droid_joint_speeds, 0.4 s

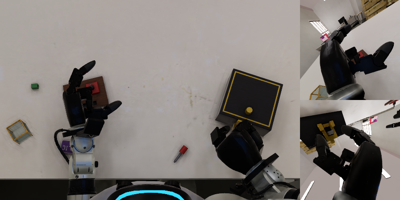R joints -17 -99 98 -36 -78 52 -30, 203 -226 54, 68 -36 -64, 45 89 -3, 49, tips 2 55 133, 0 114 129, -40 44 61. L joints 11 -2 -1 -8 17 -10 14, 320 94 114, 58 -81 -1, -71 -50 -49, 94, tips -11 -29 130, -12 -142 133, -41 -42 56. Camera 0 -15 874, 34 0 -94, -2 -100 -1

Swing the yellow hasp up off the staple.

[-0.01, 0.00, 0.00, 0.00, 0.02, -0.02, -0.02, 0.40, 0.000, 0.000, 0.000, 0.000, 0.000, 0.000, 0.000, 0.000, 0.000, 0.00, 0.00, 0.00, 0.00, 0.00, 0.00, 0.00, 0.00, 0.000, 0.000, 0.000, 0.000, 0.000, 0.000, 0.000, 0.000, 0.000]
